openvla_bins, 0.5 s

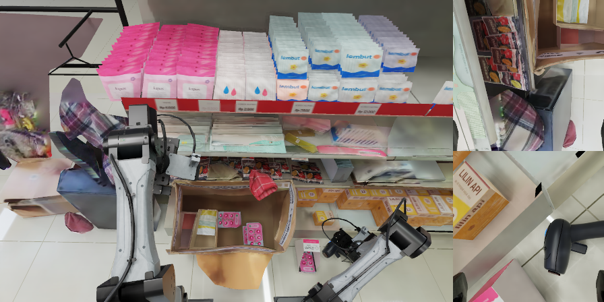R 525 402 1024, 18 5 98, 73 66 -17, 88. L -160 51 643, 6 25 97, -11 96 -25, 98. Camera 1268, 2 -63 -77

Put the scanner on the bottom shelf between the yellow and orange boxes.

130 166 152 103 121 155 228 128 128 128 128 128 128 255
